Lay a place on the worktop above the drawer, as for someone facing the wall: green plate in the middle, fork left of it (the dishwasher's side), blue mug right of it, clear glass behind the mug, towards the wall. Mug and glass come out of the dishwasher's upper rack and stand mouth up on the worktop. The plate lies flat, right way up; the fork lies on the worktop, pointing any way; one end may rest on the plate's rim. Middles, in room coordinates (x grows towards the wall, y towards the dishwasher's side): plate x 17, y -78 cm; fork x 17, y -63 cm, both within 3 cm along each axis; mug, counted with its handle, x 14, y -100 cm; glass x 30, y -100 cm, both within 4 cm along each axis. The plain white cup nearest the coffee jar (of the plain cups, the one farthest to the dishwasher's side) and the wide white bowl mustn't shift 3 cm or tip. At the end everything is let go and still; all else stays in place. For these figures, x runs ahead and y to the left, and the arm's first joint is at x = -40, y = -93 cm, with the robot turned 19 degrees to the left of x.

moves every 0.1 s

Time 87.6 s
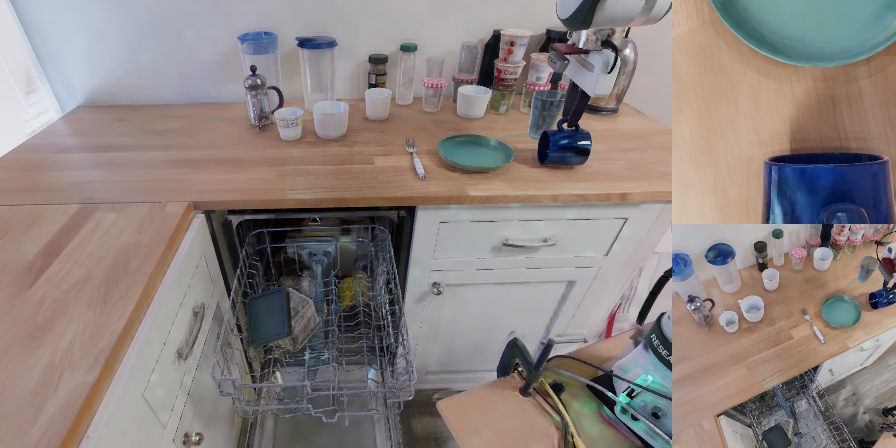C538 R638594457507600498518501598031e624488346

R504500502495502467500
R504500503495502466500
R503501503496501473500
R502501504497501479500
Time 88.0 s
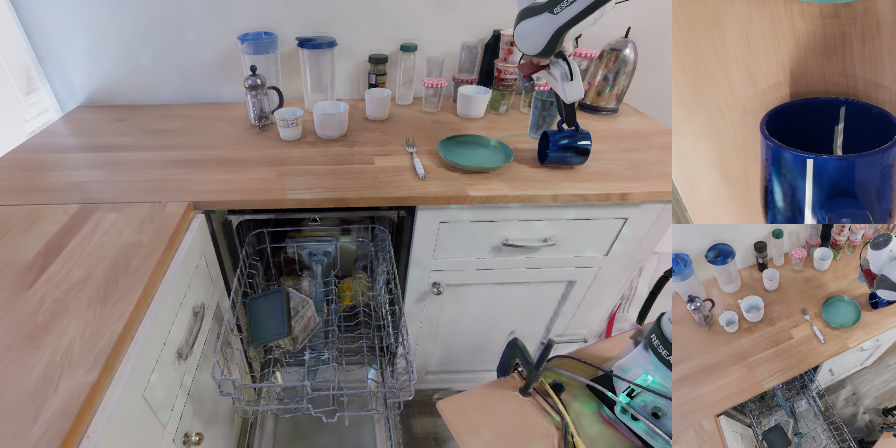C538 R638593457548587490519501598031e619490353

R503501503499501490500
R501501503
hold
hold
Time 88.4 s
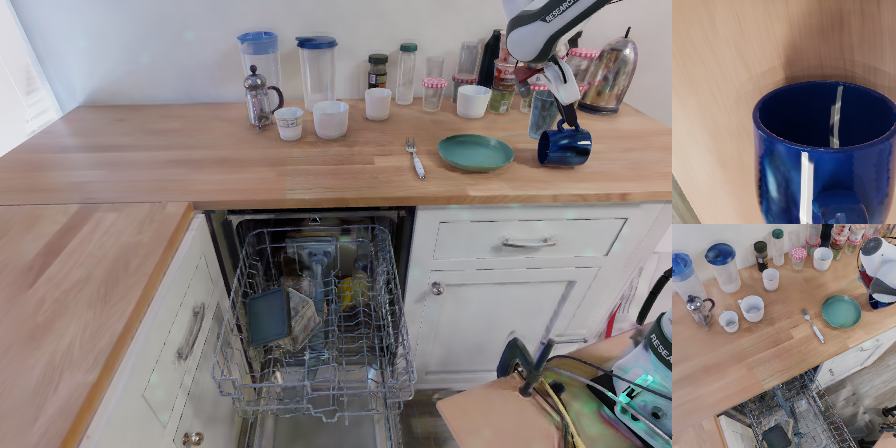C538 R639593457554584489519500598031e618491355

R498502501
hold
hold
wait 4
R500500500500500500469
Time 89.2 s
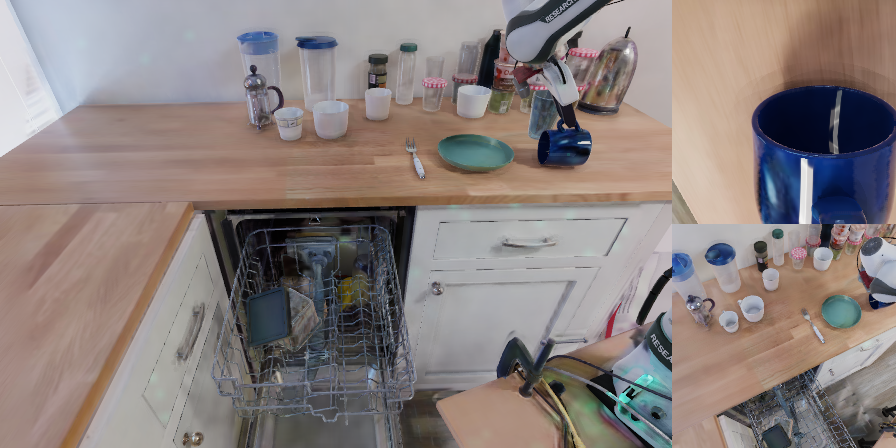C538 R639593457553584489519500598025e618491355

R500500500500500500469
R500500500500500500481
R500500500500500500481
R500500500500500500481
R504494500501500509490
